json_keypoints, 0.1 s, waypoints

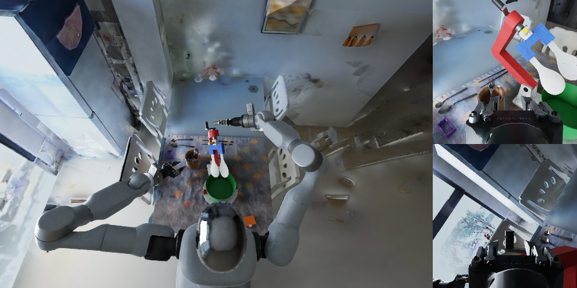R 637 42 398, 16 90 -41, 53 -43 -73, 49. L 435 210 272, 63 -53 -57, -64 -77 1, 41. Camera -87 26 1425, 50 -1 -87, 3 -100 2
{"right": {"points": [617.3, -65.2, 447.9, 618.4, 57.3, 423.5, 655.3, 27.5, 373.3]}, "left": {"points": [359.3, 273.6, 340.8, 415.0, 186.8, 272.3, 454.1, 233.8, 271.7]}}

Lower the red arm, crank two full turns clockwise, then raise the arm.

{"right": {"points": [619.4, -40.4, 437.1, 621.0, 81.9, 412.3, 657.5, 52.3, 362.8]}, "left": {"points": [358.7, 273.6, 340.4, 414.1, 186.7, 271.6, 453.8, 234.6, 271.1]}}
